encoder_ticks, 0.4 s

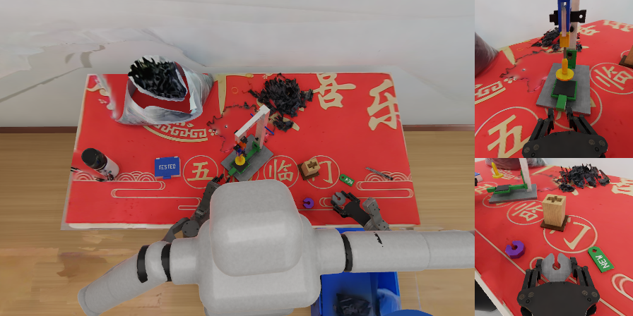R joints -39 85 -50 -91 46 -62 -7, 199 -356 44, 74 54 -39, 59 -81 1, 50. L joints 25 48 43 -119 -21 -5 21, 298 78 64, 81 -49 -33, -51 -86 0, 22. Camera 0 44 1200, 32 -1 -95, -5 -100 0
1608,3018,1482,1011,2571,1348,1970,50,2333,2598,2543,699,1813,1986,2292,22

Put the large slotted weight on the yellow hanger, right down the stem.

1643,3049,1520,835,2521,1504,1901,8,2378,2615,2525,734,1825,1922,2276,23
